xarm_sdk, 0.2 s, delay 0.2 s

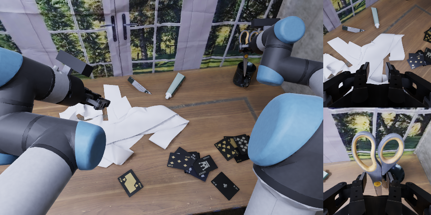R 830 -479 256, 68 -11 -73, -15 -99 1, 37. L 578 115 324, 41 -41 -82, -70 -71 0, 32. Camera 163 -4 775, 62 -10 -78, -15 -99 0
right.set_servo_cartesian([829.5, -479.1, 256.1, 178.9, -43.2, -7.6])
right.set_gripper_position(371)
left.set_servo_cartesian([578.4, 114.7, 324.3, 179.8, -35.2, -44.6])
left.set_gripper_position(318)

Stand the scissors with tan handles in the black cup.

right.set_servo_cartesian([914.1, -544.5, 249.1, 179.8, -52.2, -14.8])
right.set_gripper_position(0)
left.set_servo_cartesian([578.2, 114.6, 324.1, 179.8, -35.2, -44.6])
left.set_gripper_position(320)
